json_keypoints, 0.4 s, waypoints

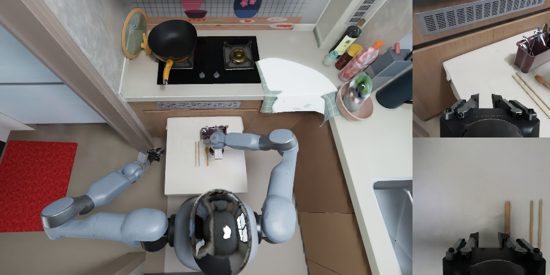R 417 -55 128, 0 -1 -100, 1 100 -1, 33. L 437 300 215, 62 -35 -71, -49 -87 0, 23. Camera 64 31 1416, 35 -2 -94, -3 -100 1
{"right": {"points": [417.0, -54.5, 248.1, 416.8, -81.8, 128.2, 417.3, -28.6, 127.9]}, "left": {"points": [363.2, 342.3, 299.6, 426.5, 281.7, 214.8, 447.7, 319.1, 214.8]}}

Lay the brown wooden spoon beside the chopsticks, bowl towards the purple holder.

{"right": {"points": [391.2, -116.8, 326.8, 391.1, -175.8, 206.6, 390.9, -56.8, 207.1]}, "left": {"points": [363.2, 342.4, 299.5, 426.3, 281.5, 214.8, 447.8, 319.4, 214.7]}}
